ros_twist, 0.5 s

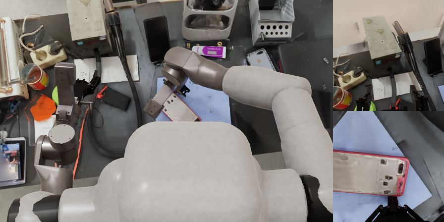R 360 -35 15, 0 0 -100, 70 72 0, 0. L 373 233 235, 82 -13 -55, -16 -99 -1, 70. Camera 31 24 1348, 19 -2 -98, -8 -100 0

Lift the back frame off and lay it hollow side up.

right_twist: {linear: {x: -0.060, y: -0.025, z: 0.077}, angular: {x: 0.06, y: -0.08, z: -0.06}}
right_gripper: {position: 0.028}
left_twist: {linear: {x: -0.024, y: -0.108, z: -0.040}, angular: {x: 0.47, y: 0.24, z: -1.05}}
left_gripper: {position: 0.050}
